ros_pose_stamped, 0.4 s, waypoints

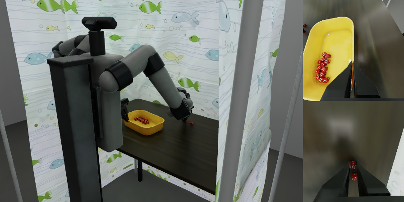R 533 -89 21, 22 16 -96, 98 -2 21, 15. L 252 124 55, 5 -69 -73, -98 11 -18, 3. Camera -593 -760 616, 72 60 -34, 64 -77 0
right_pose: {position: {x: 0.5333, y: -0.0892, z: 0.0213}, orientation: {x: 0.703, y: 0.699, z: 0.133, w: 0.020}}
right_gripper: {position: 0.0151}
left_pose: {position: {x: 0.2517, y: 0.1240, z: 0.0554}, orientation: {x: 0.593, y: -0.715, z: 0.302, w: 0.214}}
left_gripper: {position: 0.0027}

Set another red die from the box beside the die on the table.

right_pose: {position: {x: 0.5349, y: -0.0889, z: 0.0204}, orientation: {x: 0.703, y: 0.698, z: 0.137, w: 0.020}}
right_gripper: {position: 0.0302}
left_pose: {position: {x: 0.2490, y: 0.1233, z: 0.0545}, orientation: {x: 0.593, y: -0.715, z: 0.299, w: 0.217}}
left_gripper: {position: 0.0000}
